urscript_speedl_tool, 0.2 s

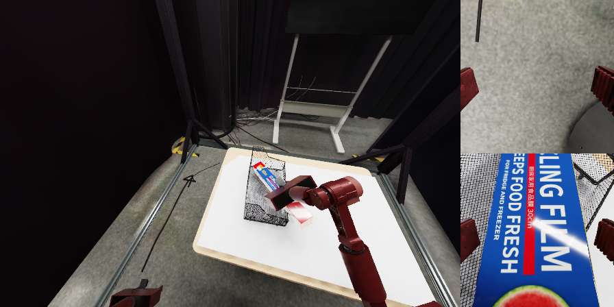R 194 589 363, -5 81 59, 88 -25 41, 90. L -397 973 65, 1 95 31, 100 -2 1, 92. Base. Camera 673, -1 71 70, 100 2 0

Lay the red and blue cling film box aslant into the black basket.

speedl(in_tool([0.002, 0.001, 0.000, 0.00, 0.00, 0.00]), a=5) # right
rq_move(0) # right
speedl(in_tool([0.000, 0.000, 0.000, 0.00, 0.00, 0.00]), a=5) # left
rq_move(0) # left
set_base([0.000, 0.000, 0.00])
